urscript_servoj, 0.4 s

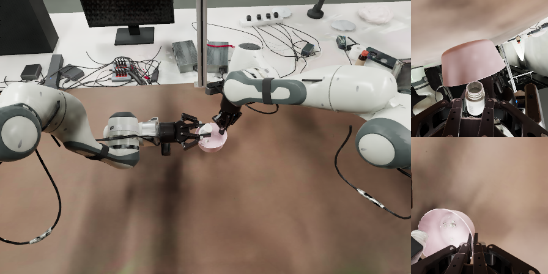R joints 29 52 8 -68 8 119 -1, 597 -49 99, -13 21 -97, 50 -83 -24, 4. L joints -3 51 -28 -99 -97 119 -9, 558 14 153, 1 -100 -1, 95 1 32, 34. Camera -123 69 954, 63 -5 -78, -7 -100 0
servoj([0.5103, 0.9017, 0.1482, -1.1826, 0.1404, 2.0814, -0.0239]) # right
rq_move(242) # right
servoj([-0.0491, 0.8873, -0.4851, -1.7301, -1.6868, 2.0752, -0.1581]) # left
rq_move(157) # left

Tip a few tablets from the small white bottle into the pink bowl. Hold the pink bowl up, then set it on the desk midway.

rq_move(255) # right
servoj([-0.1960, 0.6992, -0.4173, -1.7867, -1.5464, 2.3849, -0.1489]) # left
rq_move(254) # left
